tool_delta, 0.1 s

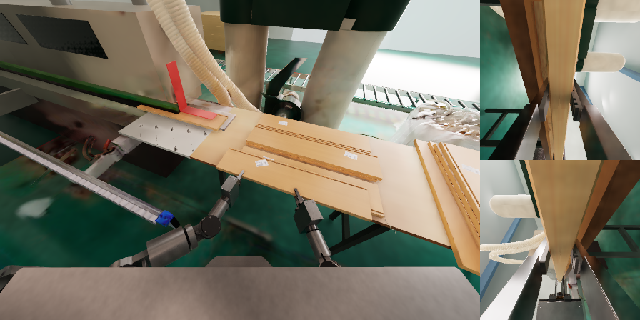R 250 599 346, -14 1 99, 1 100 -1, 18. L 16 601 446, 48 0 88, -1 -100 0, 18. Base. Camera 629, 1 74 67, 100 -1 0

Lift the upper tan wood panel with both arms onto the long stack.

R500496500500500500482 L500505500500500500482 B500500500
